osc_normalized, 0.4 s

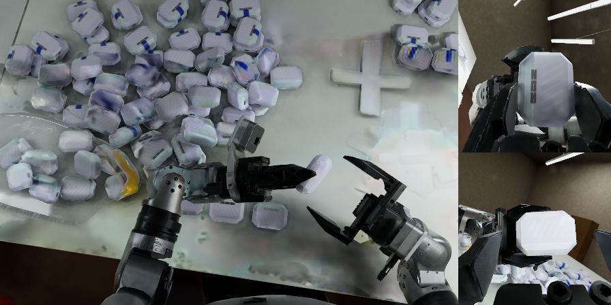R 189 -132 178, 51 79 35, 71 -61 35, 79. L 207 -105 177, -8 -91 41, -13 42 90, 43. Camera 83 15 732, 28 -2 -96, -8 -100 0

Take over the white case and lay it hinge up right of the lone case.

[-0.027, -0.044, -0.020, 0.000, 0.003, -0.004, -0.98, -0.006, 0.005, -0.100, 0.133, -0.238, -0.014, 1.00]
